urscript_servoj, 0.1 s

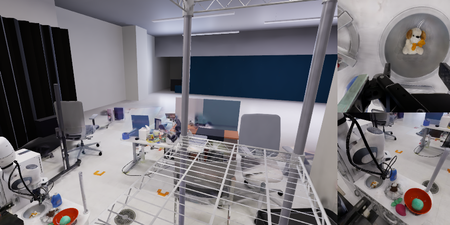R joints 0 77 9 -90 7 169 -22, 579 114 87, 1 18 -98, -29 94 17, 70. Camera -11 -1322 1120, 87 42 -25, 44 -90 0
servoj([-0.0081, 1.3451, 0.1579, -1.5749, 0.1299, 2.9464, -0.3905])
rq_move(50)

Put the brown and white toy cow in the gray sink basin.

servoj([-0.0056, 1.2890, 0.1012, -1.6217, 0.1041, 2.9210, -0.4179])
rq_move(48)
